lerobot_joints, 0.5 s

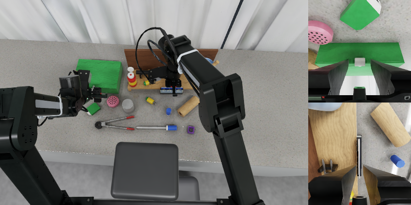R joints 21 147 124 -64 -1 -68, 464 -74 87, 0 0 -100, -100 1 0, 13. L joints 3 122 52 19 5 8, 445 266 64, 61 -4 -79, 8 100 1, 43. Camera 90 -10 814, 37 2 -93, 0 -100 -2
{"right_j1.pos": 21.4, "right_j2.pos": 147.3, "right_j3.pos": 124.2, "right_j4.pos": -63.7, "right_j5.pos": -0.9, "right_j6.pos": -68.4, "right_grip.pos": 15, "left_j1.pos": 3.1, "left_j2.pos": 122.2, "left_j3.pos": 51.8, "left_j4.pos": 19.0, "left_j5.pos": 4.6, "left_j6.pos": 7.6, "left_grip.pos": 51}

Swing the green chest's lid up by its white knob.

{"right_j1.pos": 21.4, "right_j2.pos": 147.3, "right_j3.pos": 124.1, "right_j4.pos": -63.7, "right_j5.pos": -0.9, "right_j6.pos": -68.4, "right_grip.pos": 16, "left_j1.pos": 3.3, "left_j2.pos": 122.6, "left_j3.pos": 52.1, "left_j4.pos": 19.2, "left_j5.pos": 5.1, "left_j6.pos": 7.4, "left_grip.pos": 6}
